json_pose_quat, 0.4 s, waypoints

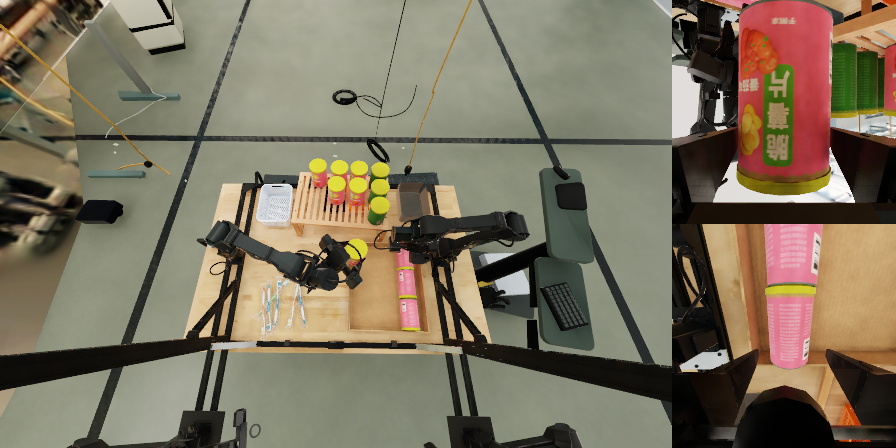R 3 -293 101, 0 1 -100, 1 100 1, 79. L -62 -62 281, 57 -76 -32, 80 60 2, 69. Camera -287 -8 1014, 40 2 -91, 1 -100 -1
{"right": {"position": [0.003, -0.293, 0.101], "rotation": [0.000, 0.006, 1.000, 0.004], "gripper": 0.079}, "left": {"position": [-0.062, -0.062, 0.281], "rotation": [0.526, 0.369, 0.723, -0.256], "gripper": 0.069}}

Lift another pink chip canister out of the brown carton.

{"right": {"position": [0.003, -0.294, 0.100], "rotation": [-0.001, 0.007, 1.000, 0.004], "gripper": 0.080}, "left": {"position": [0.072, 0.009, 0.294], "rotation": [0.514, 0.359, 0.740, -0.242], "gripper": 0.058}}
